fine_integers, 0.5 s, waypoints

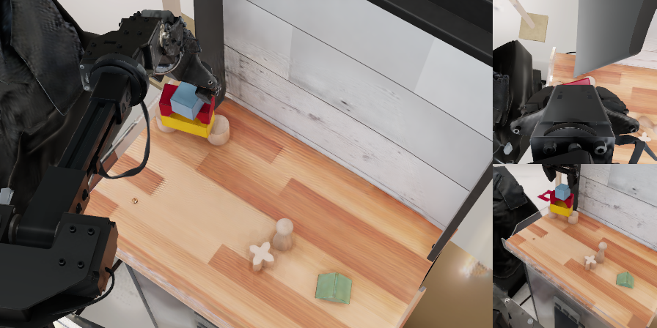R 353 134 136, 32 3 -95, 11 -99 0, 56. Camera 13 -169 869, 36 23 -90, 54 -84 0
35323,13356,13555,-30824,-1639,-5056,5600

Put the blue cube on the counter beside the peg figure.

35095,12971,10555,-30905,-1308,-4704,4340
